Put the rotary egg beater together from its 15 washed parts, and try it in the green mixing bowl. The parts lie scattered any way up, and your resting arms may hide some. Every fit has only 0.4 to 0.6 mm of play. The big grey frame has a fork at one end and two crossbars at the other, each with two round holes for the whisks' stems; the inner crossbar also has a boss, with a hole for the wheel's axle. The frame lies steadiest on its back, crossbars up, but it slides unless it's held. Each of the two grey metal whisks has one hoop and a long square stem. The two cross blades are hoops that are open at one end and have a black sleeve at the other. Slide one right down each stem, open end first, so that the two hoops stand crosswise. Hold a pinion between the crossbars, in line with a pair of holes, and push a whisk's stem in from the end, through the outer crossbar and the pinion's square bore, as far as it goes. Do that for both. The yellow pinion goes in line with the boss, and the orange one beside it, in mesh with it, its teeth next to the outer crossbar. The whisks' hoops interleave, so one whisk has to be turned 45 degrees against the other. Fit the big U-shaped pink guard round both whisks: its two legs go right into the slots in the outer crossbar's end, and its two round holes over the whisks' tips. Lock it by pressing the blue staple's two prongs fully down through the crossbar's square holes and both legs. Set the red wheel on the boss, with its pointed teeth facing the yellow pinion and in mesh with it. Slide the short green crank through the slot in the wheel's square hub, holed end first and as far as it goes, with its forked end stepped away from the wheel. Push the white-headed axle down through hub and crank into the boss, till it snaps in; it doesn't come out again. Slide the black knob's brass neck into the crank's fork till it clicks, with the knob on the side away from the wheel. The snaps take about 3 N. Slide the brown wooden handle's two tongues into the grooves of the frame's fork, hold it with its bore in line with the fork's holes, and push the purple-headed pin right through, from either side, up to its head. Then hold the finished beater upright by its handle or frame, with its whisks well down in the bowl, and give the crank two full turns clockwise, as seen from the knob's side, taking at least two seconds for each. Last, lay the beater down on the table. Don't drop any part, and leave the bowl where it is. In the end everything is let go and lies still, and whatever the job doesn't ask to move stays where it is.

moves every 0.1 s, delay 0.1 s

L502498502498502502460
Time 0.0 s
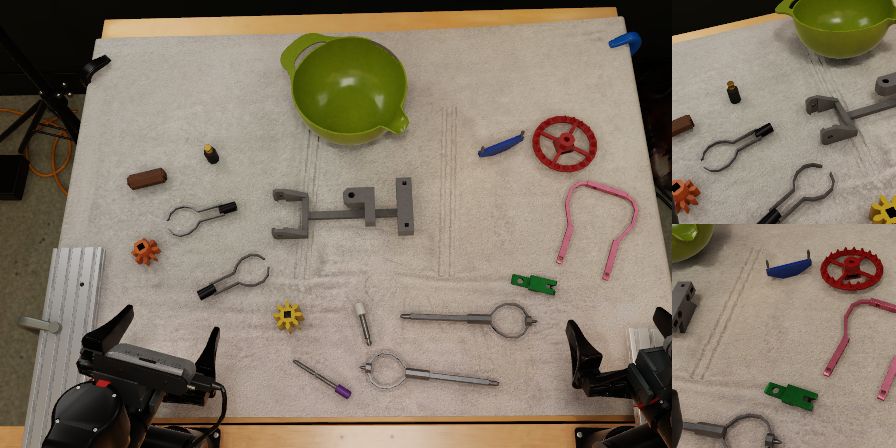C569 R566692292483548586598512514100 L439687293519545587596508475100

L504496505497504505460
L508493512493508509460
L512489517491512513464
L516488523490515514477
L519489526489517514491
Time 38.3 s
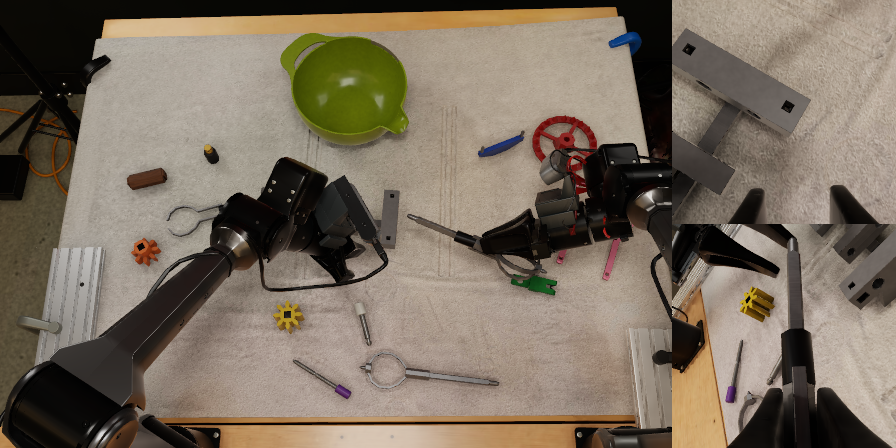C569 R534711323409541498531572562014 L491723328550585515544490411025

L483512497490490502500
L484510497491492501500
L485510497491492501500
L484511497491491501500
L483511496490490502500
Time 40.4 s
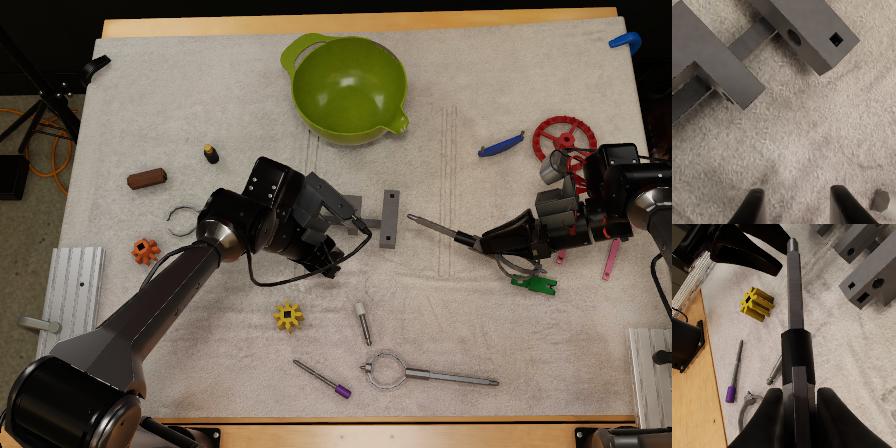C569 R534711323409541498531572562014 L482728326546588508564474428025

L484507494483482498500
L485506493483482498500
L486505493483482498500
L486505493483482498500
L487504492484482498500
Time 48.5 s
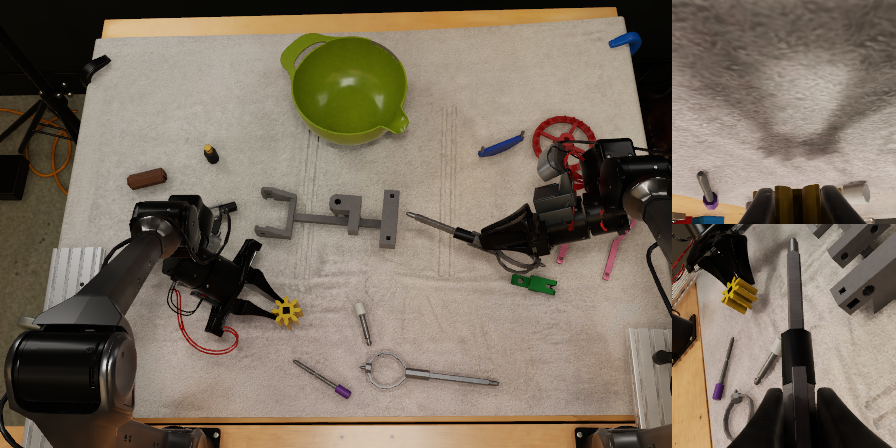C569 R534714326409541496528569567014 L462734309566570473539499592018

R509525520510491494490 L511482512517516495490
R510526519511491494490 L512484513518517495490
R510526519511491494490 L512485514519517495490
R510526519511491495490 L513486514519517494490
R510526519511491495490 L513487514519517494490
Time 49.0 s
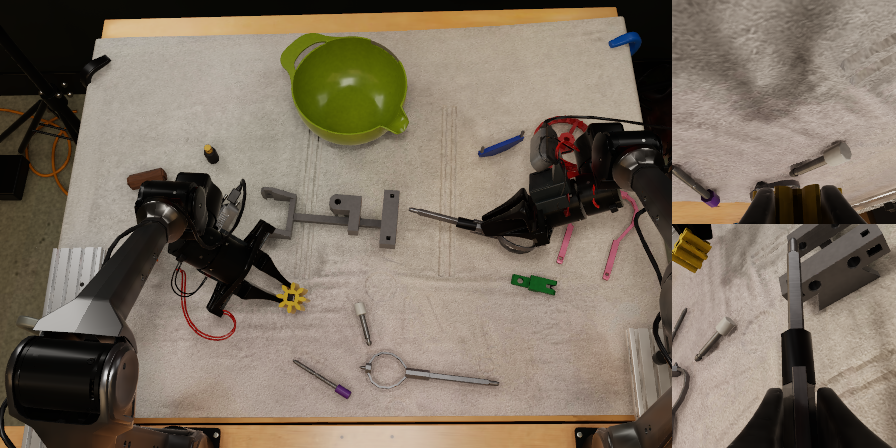C569 R537723334412546492522556580014 L466728314565572474557477579018

R510526519510491494490 L513488515519517494490
R507524517509492494490 L513489515519517494490
R505522515509492495490 L513490515519517494490
R501517512507494496490 L514491515518518494490
R497514509505495496490 L514491515518518494490
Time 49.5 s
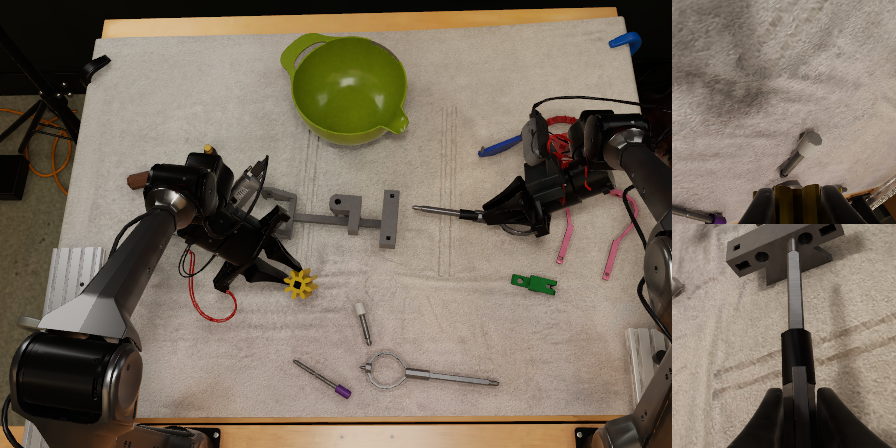C569 R539732342415552489515543589014 L470724320564573477570456556019

R496509505502497497490 L514491516519518494490
R494506503501498497490 L514492515519517494490
R496504501 L514492515519517494490
R498504501 L514493516519517494490
R500504501 L511494512513512496490
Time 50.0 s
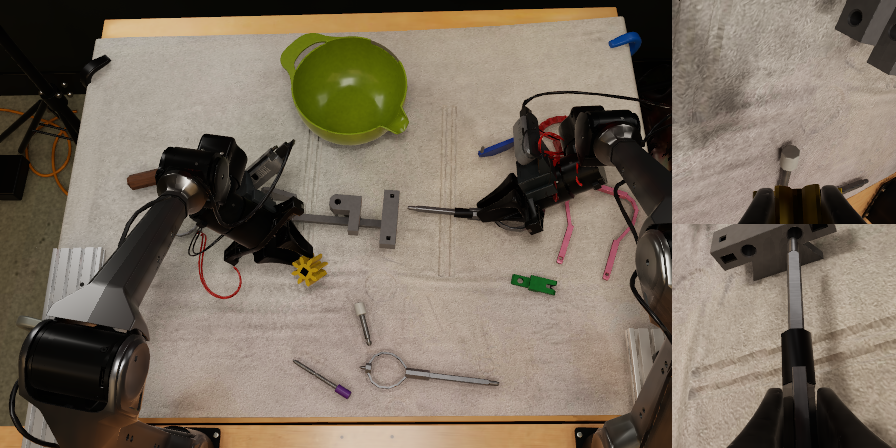C569 R538734344416553488512539591014 L474722325564574479577441526019

R501503501 L510494511512511496490
R501503500 L510495510512511496490
R501503500 L510495510512511496490
R500503500 L508496507509508497490
R500502500 L508496507509507497490
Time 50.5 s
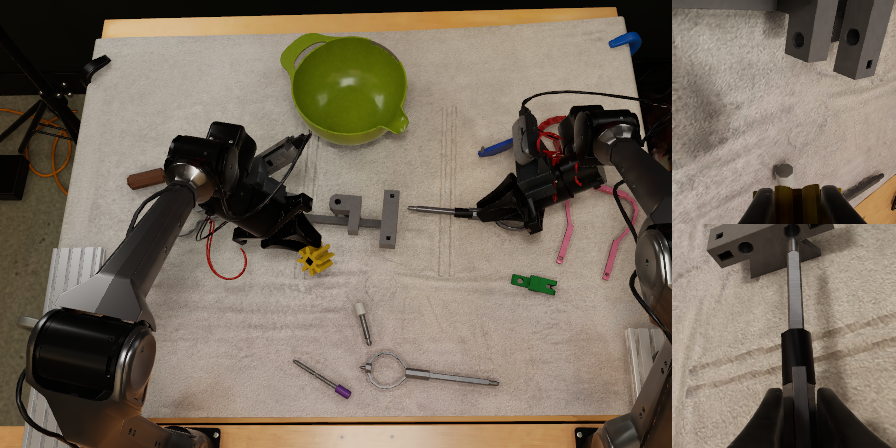C569 R538734344417554488513539591014 L477721328564574480576436506019

L508496508509508497490
L509495509511509497490
L509495510511509497490
L507496507508507497490
L505497505505504498490
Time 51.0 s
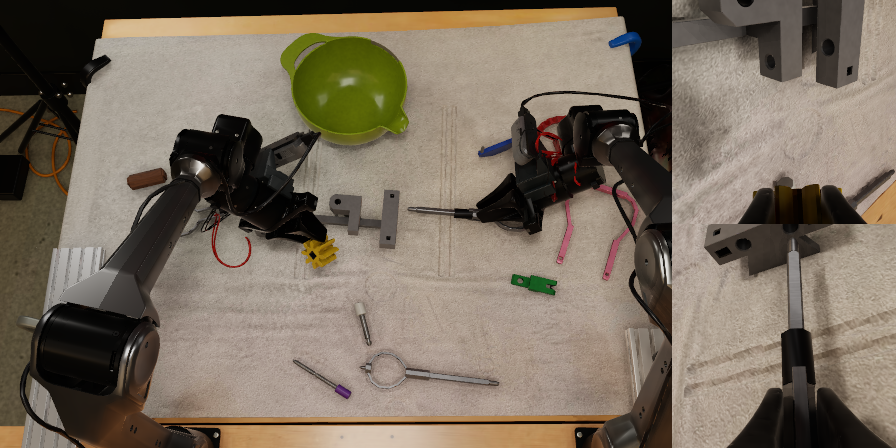C569 R538735344417555488513540591014 L479720330564574482574434491019

L504498503503502498490
L503497502
L503497502
L503497502
L503497502
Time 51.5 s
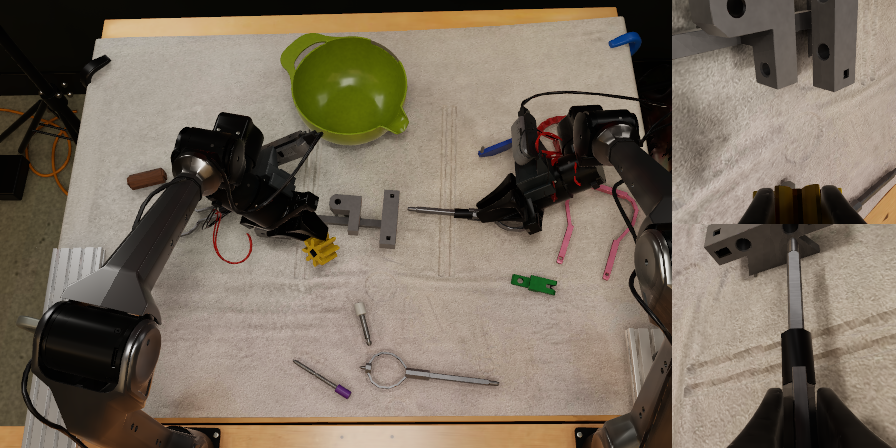C569 R538735344417555488513540591014 L479720331564574482574433488019

L503498501
L502498501
hold
hold
hold
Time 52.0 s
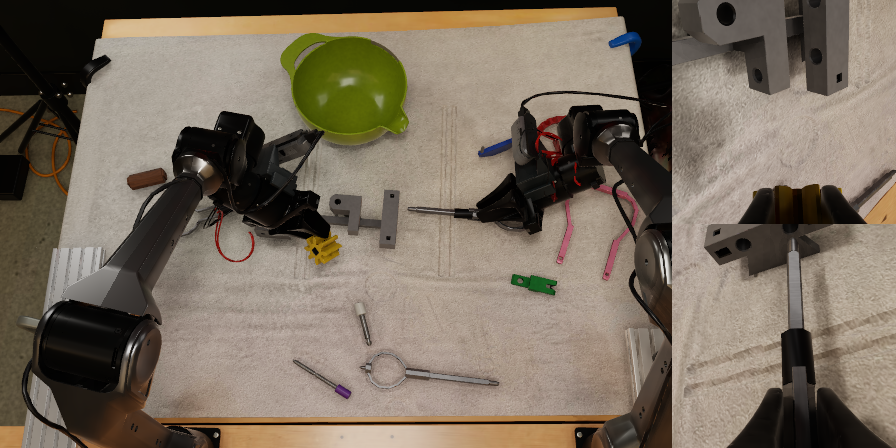C569 R538735344417555488513540591014 L480720331565574482573433487019

hold
L503499504506505499490
L507497509512511498490
L510497513516515497490
L510498515517517497490
L510501515517517497490
L510501514517517497490
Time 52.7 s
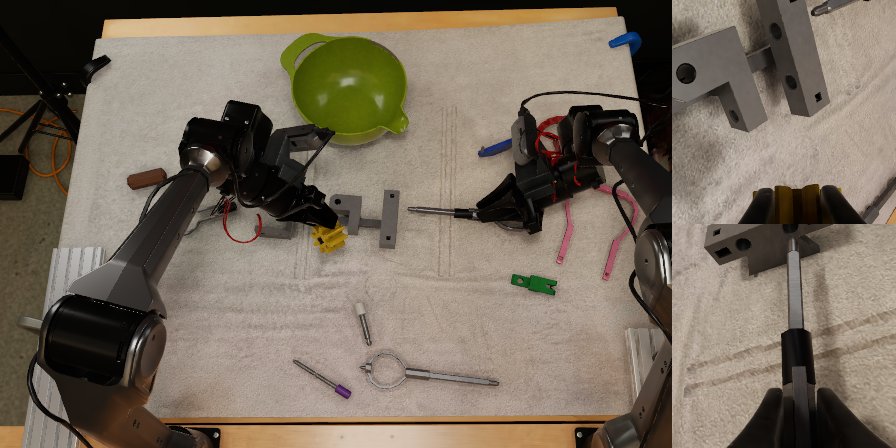C569 R538735344417555488513540591014 L483718335566574485566434464019

L510501514517517497490
L510501514517517497490
L509502514517516497490
L509502514517516497490
L510502514517517497490
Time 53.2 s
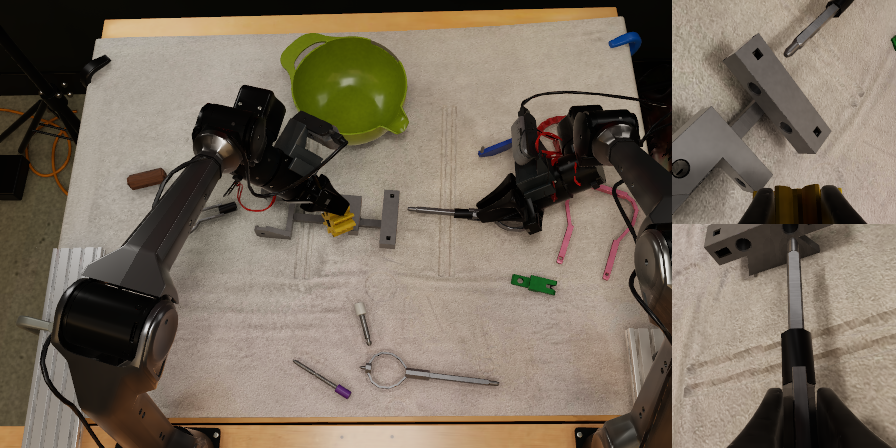C569 R538735344417555488513540591014 L487718341566574487550443435019

L510502515517517498490
L511503515518517498490
L510503514517516497490
L510504514518516497490
L509504514517516498490
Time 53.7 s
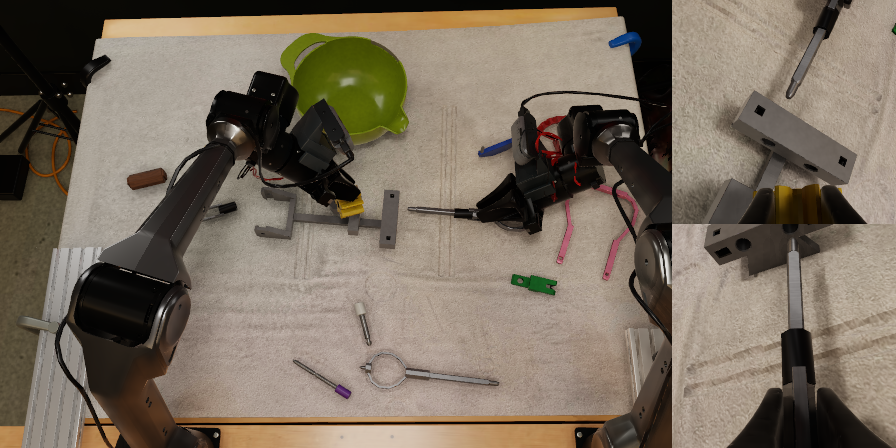C569 R538735344417555488513540591014 L491719347568573489530460413019

L510504515517517498490
L510504515517517498490
L510505514517517498490
L510507513517516498490
L510509513517515498490
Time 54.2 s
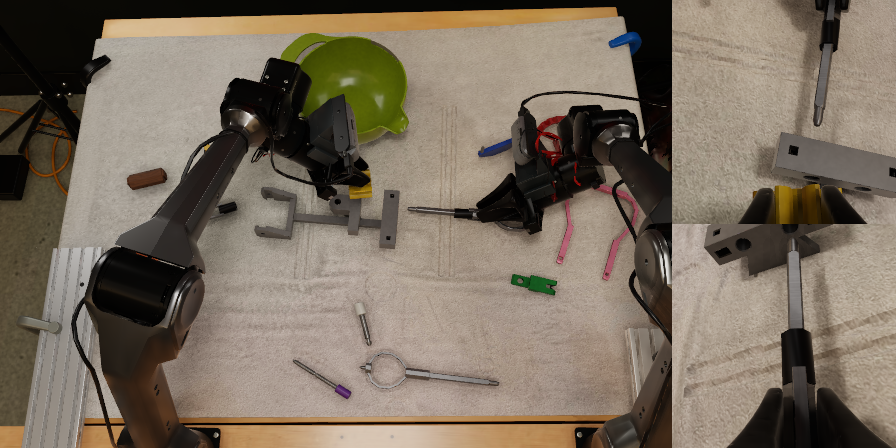C569 R538735344417555488513540591014 L495720353569572491506482402019

L510511513516515498490
L507516509511511498490
L505518505507507499490
L503518502503503500490
L502516500502502500490
